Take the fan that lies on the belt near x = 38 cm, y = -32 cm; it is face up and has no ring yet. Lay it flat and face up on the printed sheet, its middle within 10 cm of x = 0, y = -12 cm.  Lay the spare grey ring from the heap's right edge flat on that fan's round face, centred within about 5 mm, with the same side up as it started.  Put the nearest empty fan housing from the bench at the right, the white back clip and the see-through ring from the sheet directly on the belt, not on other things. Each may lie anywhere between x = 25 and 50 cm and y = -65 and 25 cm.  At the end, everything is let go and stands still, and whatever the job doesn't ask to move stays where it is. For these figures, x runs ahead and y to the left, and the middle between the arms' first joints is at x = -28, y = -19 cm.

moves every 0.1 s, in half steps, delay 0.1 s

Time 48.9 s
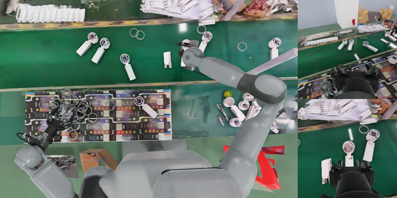C583 R556796359505591542599499489058e610681277 L394758272527558577594501467090e429734148

R497458495
R498482499
R500494500
R499496502
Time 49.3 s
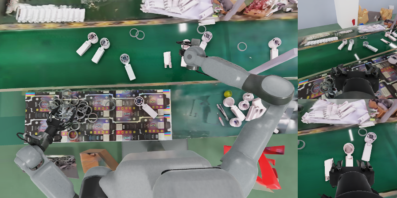C583 R555789357505590543599500489058e613678276 L394758272527558577594501467090e429734148

R499496502
R499494502
R499494502
R499496502
R499496502
R499496502
R499496502
R499496502
R499496502
R499496502
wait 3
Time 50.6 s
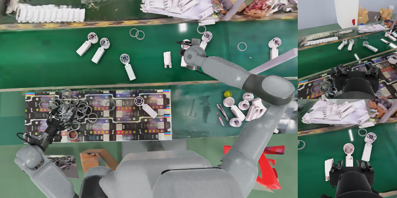C583 R555789358505590543599500489058e613678276 L394758272527558577594501467090e428734148

L505512497499512504491
L510522494498524506491
L508524494496522505493e450460484
L508526494495520505500e445452483
L511532489494526507500
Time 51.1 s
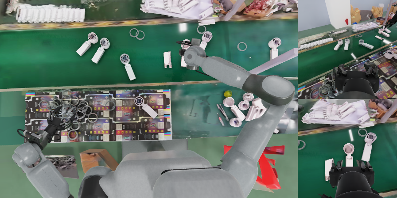C583 R555789358505590543599500489058e613678276 L395761271534560572589504454081e422730147

L509528490496522505500
L508528492496522505500e453462497
L510528492494526507500e442452499
L508528492495522505500
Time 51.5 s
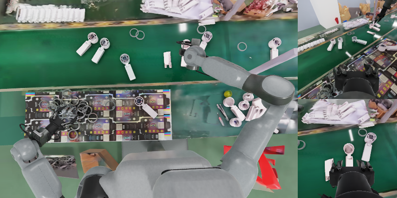C583 R555789358505590543599500489058e613678276 L398766270543563564579507439081e412723147

L511526491496520505500
L511528491496524505500e452458509
L508522494496522505500e445450510
L507530489494522507500
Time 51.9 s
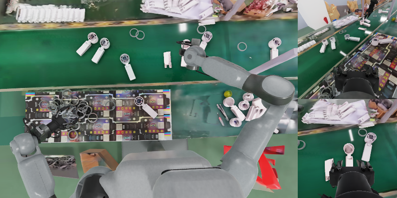C583 R555789358505590543599500489058e613678276 L400770269551566555568509427081e403716149

L511532489494526507500
L508524492496522505500
L507522496496522505500e456458523
L510528492496526505500e448448529
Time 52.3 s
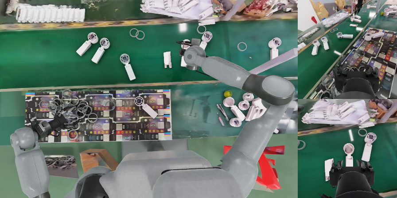C583 R555789358505590543599500489058e613678276 L402775267556570545554510417081e396711153

L507526491496522507500
L508528488495520505500
L511526491496526507500
L508522494496522505500e463462535
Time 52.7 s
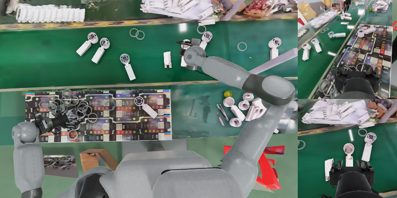C583 R555789358505590543599500489058e613678276 L404780266559573535541510409081e389705158

L510524494496522505500e463456537
L510530488496526507500
L509526490496522505500
L507522496496522505500
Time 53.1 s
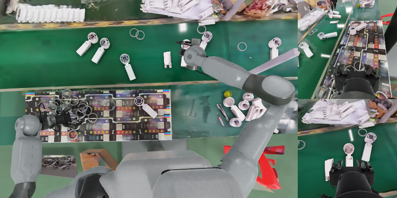C583 R555789358505590543599500489058e613678276 L406785264561577521522509403081e381697167

L508526494496526507500e470464550
L507522496498522508500e473464544
L508524492496522507500
L511526491496524505500
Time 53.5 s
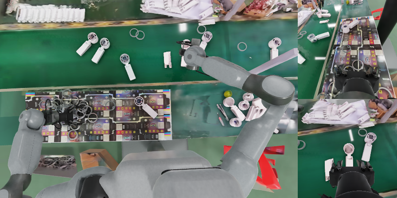C583 R555789358505590543599500489058e613678276 L408790263560580510505508400081e376692176

L506522493498522506500
L506520493498520506500
L507518496496520505500
L507516496496518505500
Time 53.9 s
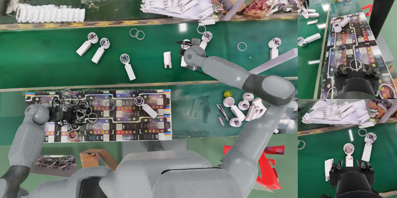C583 R555789358505590543599500489058e613678276 L410794262557582499489506401081e374689183

L507516498499516504500
L509514498499514502500
L507512498499512504500
L504510499499512504500
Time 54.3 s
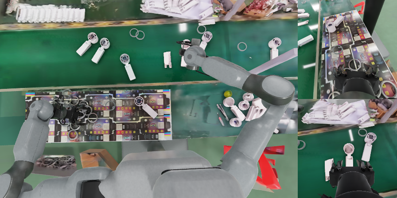C583 R555789358505590543599500489058e613678276 L411797261554584491478504403081e374694187

L507510498499512502500
L507510498499510502500e498502516
L505510497498508501500e497496518
L502506499499508502500
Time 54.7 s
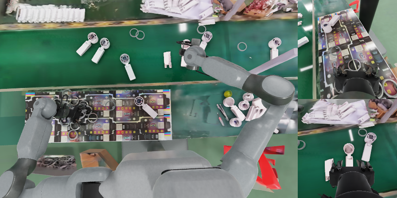C583 R555789358505590543599500489058e613678276 L412799260552585487471503404081e375697189

L502506499499508502500
L505508497499508502500
L507508498499508502500
L505508497498510501500e498500516
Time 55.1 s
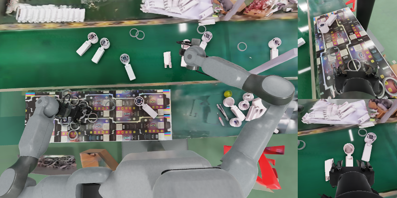C583 R555789358505590543599500489058e613678276 L413801260549585484465502406081e375698190

L505508497499510502500e497496520
L502508499499510504500
L505508497499510502500
L508506500500508500500
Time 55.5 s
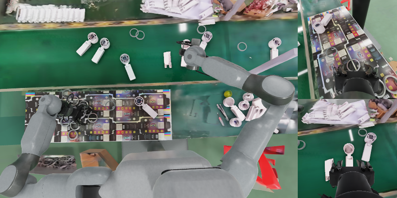C583 R555789358505590543599500489058e613678276 L413802259546586479459500409081e375698193

L501504498e497494512
Le495488509
hold
hold
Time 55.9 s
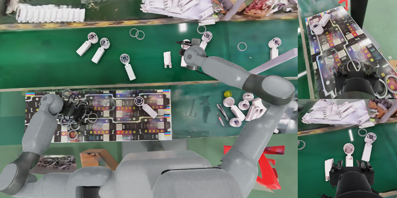C583 R555789358505590543599500489058e613678276 L414803259546586478456500410081e375699194

hold
L499512502
L499524502
L502528499
L500524500
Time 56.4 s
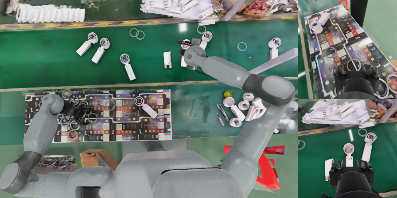C583 R555789358505590543599500489058e613678276 L414806259546586478456500410081e376700195

L498518501e499498510
L500514500e497494512
L499506498499500502494
L500502500500500500494
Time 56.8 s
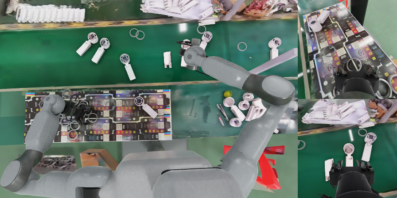C583 R555789358505590543599500489058e613678276 L414809259546586478457500410080e376701196

L500500500500500500487
L500500500500500500487
L500500500500500500487
L500500500500500500487
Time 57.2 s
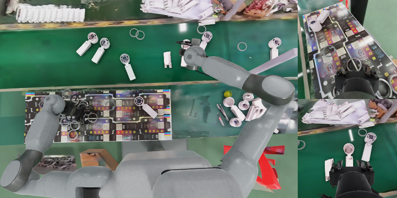C583 R555789358505590543599500489058e613678276 L414809259546586478457500410065e376701196

L500500500500500500487
L500500500500500500487
L500502500500500500487
L500502500500500500494
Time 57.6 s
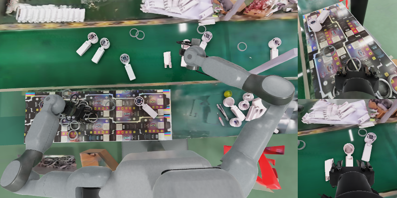C583 R555789358505590543599500489058e613678276 L414809259546586478457500410056e376701196

L500500500500500500494
L500486500500500500494
L500472500500500500504
L498450499
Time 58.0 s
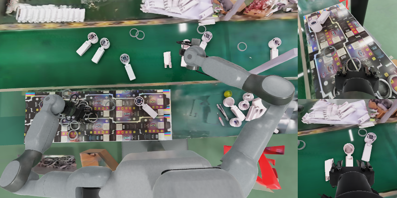C583 R555789358505590543599500489058e613678276 L414808259546586478457500410056e375699196

L501438498
L500436500
L501442498
L501468498
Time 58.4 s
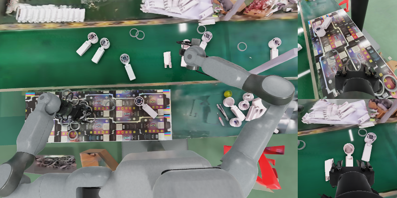C583 R555789358505590543599500489058e613678276 L414796259546586479457501410056e373691195

L501490498
L503502497
hold
hold
